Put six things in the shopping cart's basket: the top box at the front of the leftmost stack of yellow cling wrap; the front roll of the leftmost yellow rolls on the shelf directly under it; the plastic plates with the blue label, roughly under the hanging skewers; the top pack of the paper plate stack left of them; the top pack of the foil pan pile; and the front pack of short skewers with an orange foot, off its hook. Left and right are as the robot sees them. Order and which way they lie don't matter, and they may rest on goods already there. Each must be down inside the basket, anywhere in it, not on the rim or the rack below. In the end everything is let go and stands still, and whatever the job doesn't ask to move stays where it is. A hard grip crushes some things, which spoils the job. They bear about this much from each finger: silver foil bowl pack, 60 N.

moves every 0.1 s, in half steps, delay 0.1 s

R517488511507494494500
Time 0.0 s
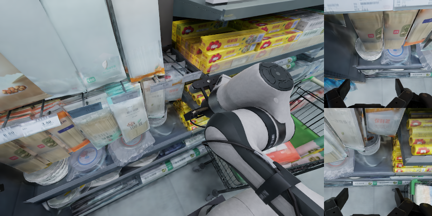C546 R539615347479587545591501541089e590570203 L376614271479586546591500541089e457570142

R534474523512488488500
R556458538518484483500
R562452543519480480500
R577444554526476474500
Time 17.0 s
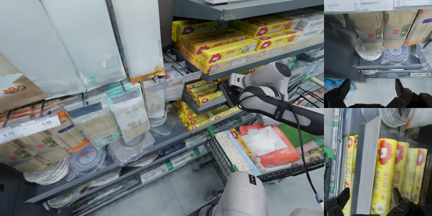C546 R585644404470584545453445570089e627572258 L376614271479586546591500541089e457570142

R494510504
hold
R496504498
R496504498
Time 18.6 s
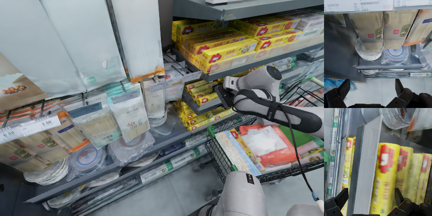C546 R582650405469584544453446569089e626572262 L376614271479586546591500541089e457570142

R500522500
R502512501
R503508499
R503508497
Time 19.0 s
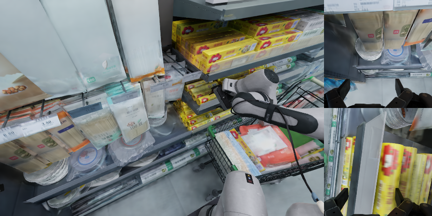C546 R581651406469583545453445569089e626572263 L376614271479586546591500541089e457570142

R503508497
R503508497
R503508497
R503508497
R503508497
R503508497
R503508497
R503508497
R503508497
R503508497
R496506494
R489506491
R483506489
R478506485
R483506484
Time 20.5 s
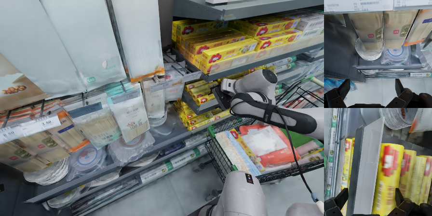C546 R579651405469584545453445569089e626571263 L376614271479586546591500541089e457570142

R483506484
R482506486
R480506485
R482504486
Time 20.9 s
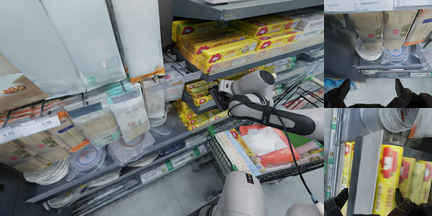C546 R575652403469584545453445569089e625570263 L376614271479586546591500541089e457570142

R485504485
R484504487
R482504486
R481504488
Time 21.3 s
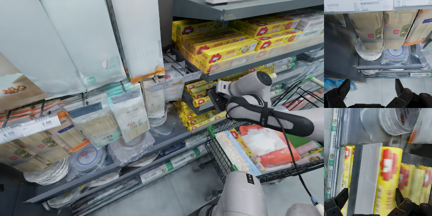C546 R572652401469584545453445569089e624569262 L376614271479586546591500541089e457570142

R484502487
R485500489
R485498489
R482496491
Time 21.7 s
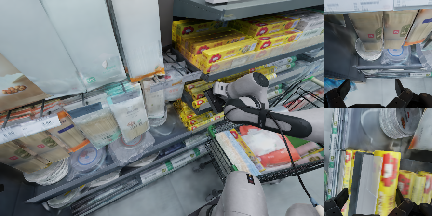C546 R569653399469584544453446570089e623567262 L376614271479586546591500541089e457570142

R482496491
R483496493
R485496494
R483496493
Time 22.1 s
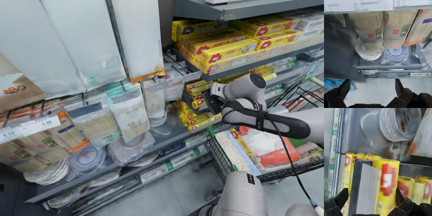C546 R565653398469584544453446570089e622566262 L376614271479586546591500541089e457570142

R484496491
R488490493
R492482494
R495478496
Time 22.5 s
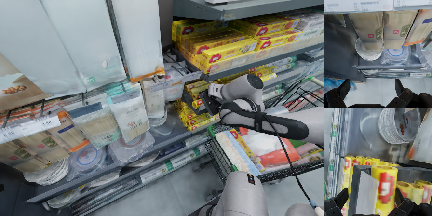C546 R563651397469584545453446569089e621565261 L376614271479586546591500541089e457570142

R493480495
R484476491502502501500
R474472485
R452482469504514502500
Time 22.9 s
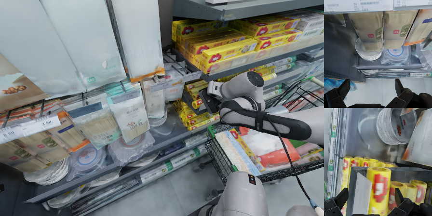C546 R559647395469584545453445569089e618563259 L376614271479586546591500541089e457570142

R438496461504524502500
R437504463506522500500
R453500472504516500500
R485492489504508502500
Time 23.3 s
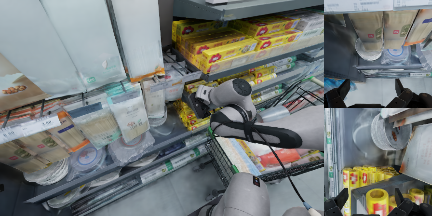C546 R548648389475582551464443574089e609556257 L376614271479586546591500541089e457570142

R498494495
R502496501
R500494500
R500496500
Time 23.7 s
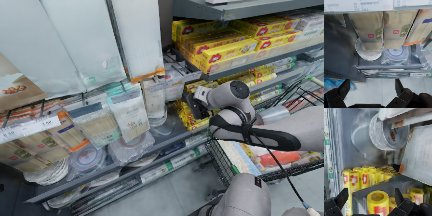C546 R547647388476582552465443574089e608555256 L376614271479586546591500541089e457570142

R500496500
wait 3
R517498507498496499500
R532498511498492499500
R562496523496486500500
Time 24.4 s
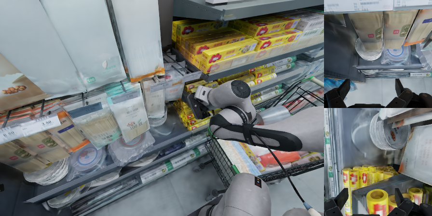C546 R551647389475582551463443573089e611558255 L376614271479586546591500541089e457570142

R577498528496482500500
R578500530496482500500
R568504530496484498500
R542516524498492499500
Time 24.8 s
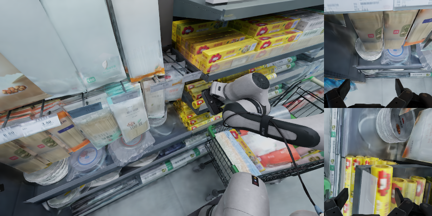C546 R567647394470584546454445570089e621566255 L376614271479586546591500541089e457570142

R526522521
R505530509
R502530505
R499516502
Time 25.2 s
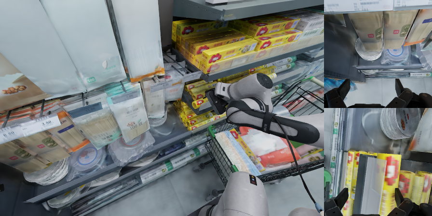C546 R570651397469583546453445569089e624569258 L376614271479586546591500541089e457570142

R499508502
R501508498
R501508498
R501508498
R501508498
R501508498
R501508498
R501508498
R501508498
R501508498
R501508498
R501508498
R495506496
R489506491
R483506489
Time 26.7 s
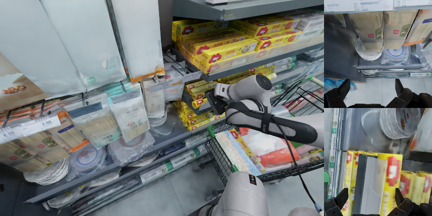C546 R569651397469583546453445569089e623568258 L376614271479586546591500541089e457570142

R481506488
R483506489
R483506489
R483506489
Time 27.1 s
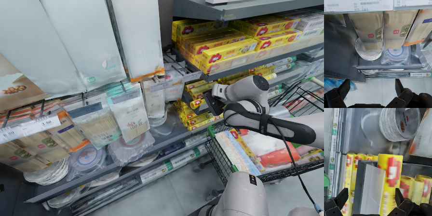C546 R566651395469583546453445569089e622567258 L376614271479586546591500541089e457570142

R483506489
R483506489
R481506488
R483506489
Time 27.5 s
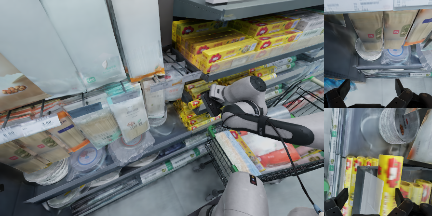C546 R563651394469583546453445569089e621566258 L376614271479586546591500541089e457570142

R483506489
R487502490
R489496491
R492490492
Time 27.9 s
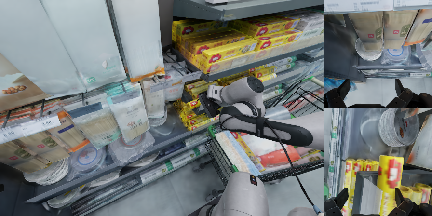C546 R560651392469584545453445569089e621565257 L376614271479586546591500541089e457570142

R495484496
R489478495
R483476493
R465482481501510503500
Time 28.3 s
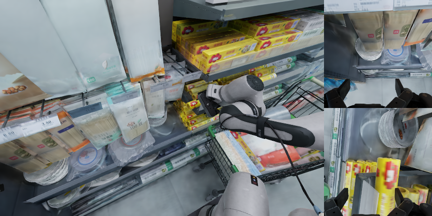C546 R558648391470584545453445569089e618563255 L376614271479586546591500541089e457570142

R454490470503520503500
R453500467506522500500
R462502476506520500500
R482496491504512502500
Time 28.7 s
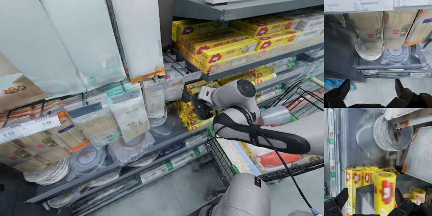C546 R549647385475582551464443574089e612558253 L376614271479586546591500541089e457570142

R494496498
R503496503
hold
hold
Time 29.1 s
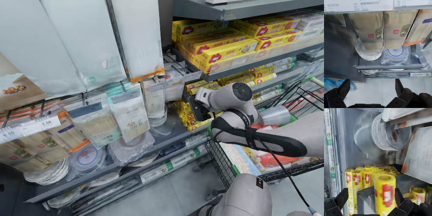C546 R549647385476582552465443574089e609556252 L376614271479586546591500541089e457570142

hold
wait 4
R495504513506500502500
R490508524509500504500
R485518541515500506490
